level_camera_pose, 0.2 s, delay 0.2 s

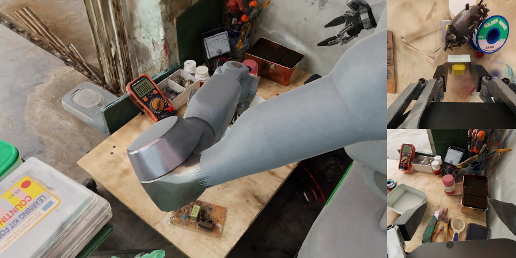R 382 612 924, -71 61 35, 42 -2 91, 101. L 30 828 629, -17 98 2, 16 1 99, 34. Camera 864, -1 75 67, 100 1 0
R596653481429561535542498591101 L508707407483598502516501599034

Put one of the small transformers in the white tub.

L512690410483598503516500599000
